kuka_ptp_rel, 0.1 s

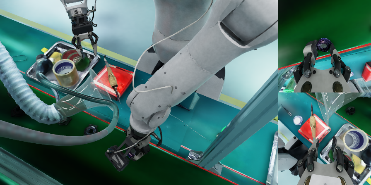R joints -27 14 -25 -132 -38 1 -5, 231 -258 114, 54 52 -66, 65 -76 -7, 43. L joints 167 95 -117 -71 -67 16 -14, 460 54 15, 23 -9 -97, -34 -94 0, 39. Camera 659 176 736, -49 -24 -84, -45 89 0

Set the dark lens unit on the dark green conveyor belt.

R: GRIP(43.7)
L: PTP_REL {A1 0.02, A2 -0.05, A3 0.05, A4 -0.03, A5 -0.03, A6 -0.13, A7 0.05}
L: GRIP(61.8)
